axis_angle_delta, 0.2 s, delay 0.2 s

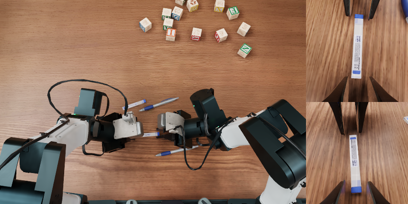R 225 24 13, 0 83 -56, 100 -1 -3, 25. L 218 114 14, 5 -63 -77, -99 -12 4, 22. Camera 30 54 898, 32 -1 -95, -1 -100 0

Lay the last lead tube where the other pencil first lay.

right position: -0.1 -0.3 0.3; rotation: -0.15 -0.81 0.56 0.6; gripper: 2.6
left position: 0.5 -0.9 0.7; rotation: 0.01 -0.63 -0.78 1.9; gripper: 2.9
